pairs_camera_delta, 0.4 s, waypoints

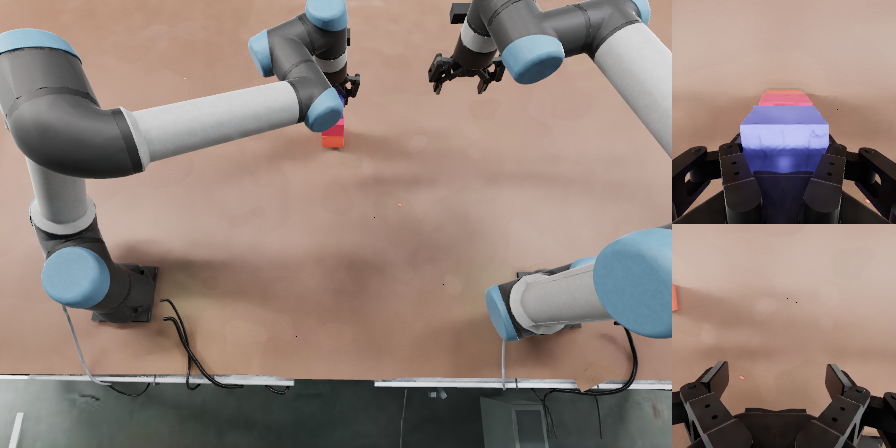R 266 -293 908, 2 31 95, 100 -1 -1, 85. L -11 -305 1038, 2 31 95, 100 0 -2, 51. Camera 1060, -1 -32 -95

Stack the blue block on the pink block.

R: position x=+0 y=+0 z=+0 grip=-1 | L: position x=+1 y=+2 z=+4 rotation rx=-0.2 ry=-0.4 rz=+0.0 grip=-40
